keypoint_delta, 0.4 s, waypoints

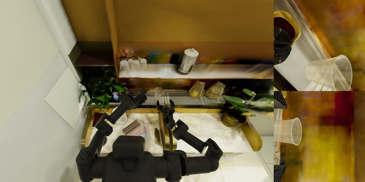R 255 942 670, -9 -1 100, 100 0 9, 105. L 86 1015 746, 41 62 67, 77 16 -62, 5. Camera 1255, 0 77 63, 100 0 0

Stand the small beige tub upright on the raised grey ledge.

R500500500 L502503513493503502501504495
